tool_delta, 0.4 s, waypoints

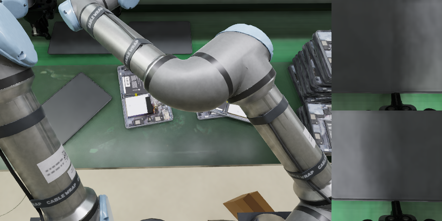R -189 723 658, 1 100 0, -3 0 100, 0. L -467 726 651, -1 100 0, 4 0 -100, 0. Camera 747, 1 91 41, 100 -1 0

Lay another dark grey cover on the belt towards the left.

R502500503500500500500 L505500505500501500501
